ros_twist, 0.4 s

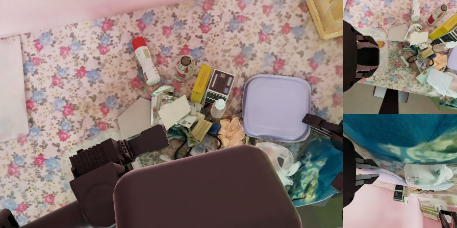R 268 -380 33, 66 55 -51, 30 43 85, 16. L 244 105 114, 4 -13 -99, -98 -21 -1, 51. Camera 99 26 1088, 24 -5 -97, -21 -98 0

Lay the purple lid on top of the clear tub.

right_twist: {linear: {x: 0.000, y: 0.001, z: 0.003}, angular: {x: 0.01, y: -0.01, z: 0.00}}
right_gripper: {position: 0.000}
left_twist: {linear: {x: -0.001, y: 0.014, z: -0.003}, angular: {x: 0.02, y: -0.01, z: 0.07}}
left_gripper: {position: 0.009}
